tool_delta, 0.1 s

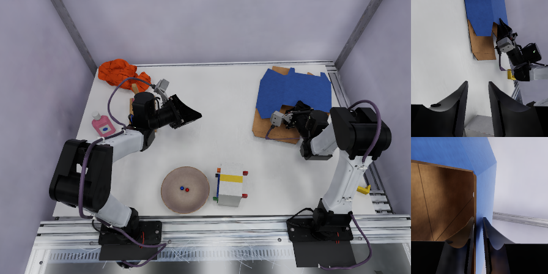R 358 797 610, -19 23 95, 4 -97 24, 9. L -48 699 495, 77 27 58, 48 -84 -26, 27. Camera 855, -2 86 50, 100 2 0

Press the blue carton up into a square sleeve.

R502517497492499498491 L500500500500500500501
